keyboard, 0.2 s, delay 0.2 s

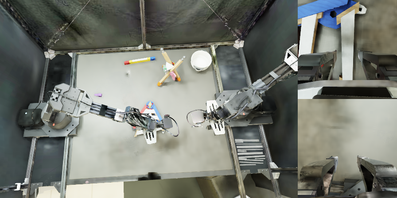R 265 896 204, -17 99 -3, -14 0 99, 33. L -10 1001 190, 7 100 5, 20 4 -98, 36. Camera 1022, -1 94 34, 100 1 0

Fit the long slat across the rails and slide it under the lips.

L> d1 r3 x36
